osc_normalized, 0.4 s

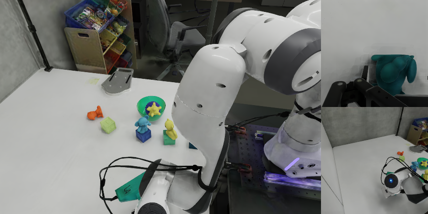R 477 208 21, 12 -45 -88, -78 -60 20, 88. Camera 393 504 813, 12 -71 -70, -99 -17 0

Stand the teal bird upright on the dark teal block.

[-0.002, 0.002, 0.001, -0.003, 0.000, 0.003, -1.00]
